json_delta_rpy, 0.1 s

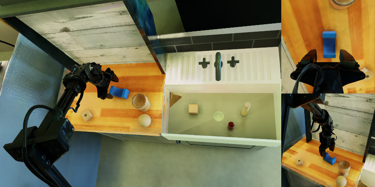R 371 111 139, 2 0 -100, -99 17 -2, 48. Camera 162 -243 792, 27 34 -90, 14 -94 -31

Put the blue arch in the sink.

{"arm": {"position": {"x": -0.3, "y": -0.1, "z": -8.3}, "grip": 0.95}}
